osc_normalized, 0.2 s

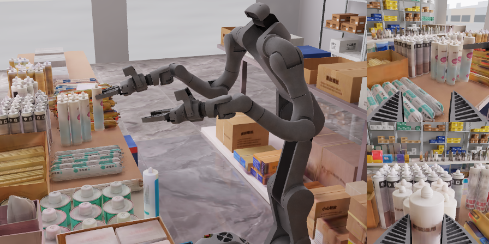R 700 -312 221, 96 -12 -26, -13 -99 0, 46. L 538 73 223, 74 -62 -26, -64 -76 1, 69. Base. Camera 915 1751 825, -28 -90 -34, -95 30 0

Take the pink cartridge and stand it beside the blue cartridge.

[0.001, 0.091, 0.026, -0.001, -0.004, 0.051, 0.44, 0.000, 0.000, -0.002, 0.004, -0.001, 0.000, -0.18, 0.000, 0.000, 0.000]
